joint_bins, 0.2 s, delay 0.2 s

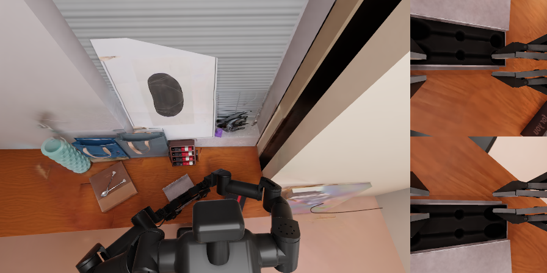R joints -42 -19 86 -85 1 23 53, 283 87 45, -26 46 -85, 86 51 1, 22. L joints 29 59 -25 -125 14 35 -14, 212 201 43, 27 -45 -85, -86 -51 -1, 21. Camera 52 33 1358, 45 -2 -90, -5 -100 -1

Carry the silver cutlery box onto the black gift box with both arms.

129 127 128 126 128 130 127 0 128 128 128 128 128 128 128 0
